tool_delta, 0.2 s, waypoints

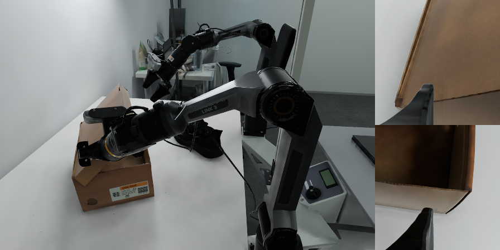R -142 335 866, -66 73 -17, -40 -15 91, 97. L -202 361 508, -45 63 63, 87 14 48, 96. Camera 552, 0 48 88, 100 0 0

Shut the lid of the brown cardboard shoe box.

R482499489502498505503 L479512498499492503503
